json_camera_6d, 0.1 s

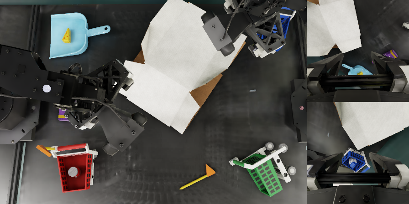R 212 -163 632, 3 11 99, -48 -87 11, 64. L -93 -12 604, 19 4 98, -68 73 11, 64. Camera 802, -3 -24 -97
{"right": {"position": [0.212, -0.163, 0.632], "rotation": [-0.874, 0.485, -0.023, -0.484, -0.868, 0.110], "gripper": 0.064}, "left": {"position": [-0.093, -0.012, 0.604], "rotation": [0.708, 0.687, -0.162, -0.680, 0.726, 0.106], "gripper": 0.064}}

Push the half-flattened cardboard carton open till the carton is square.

{"right": {"position": [0.218, -0.202, 0.681], "rotation": [-0.783, 0.619, 0.060, -0.610, -0.783, 0.118], "gripper": 0.064}, "left": {"position": [-0.072, 0.006, 0.634], "rotation": [0.508, 0.858, -0.076, -0.840, 0.513, 0.178], "gripper": 0.063}}
